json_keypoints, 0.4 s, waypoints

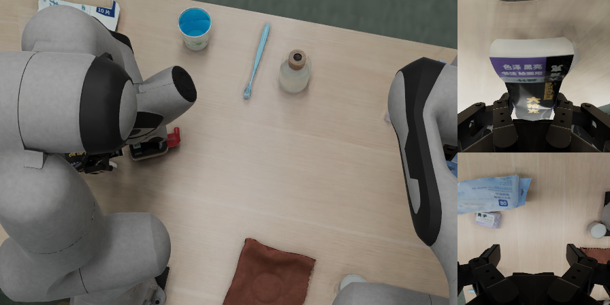R 334 -251 314, -1 0 -100, -100 3 1, 85. L 238 395 52, -30 65 -70, -91 -41 0, 47. Camera -133 1 1334, 32 7 -94, 22 -98 0
{"right": {"points": [335.2, -251.4, 433.8, 386.8, -252.7, 313.4, 281.9, -249.8, 314.1]}, "left": {"points": [273.1, 316.8, 135.4, 207.0, 381.4, 51.8, 268.2, 409.0, 51.7]}}

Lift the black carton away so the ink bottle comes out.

{"left": {"points": [248.4, 348.1, 129.6, 204.7, 412.7, 37.3, 230.2, 423.9, 37.3]}}
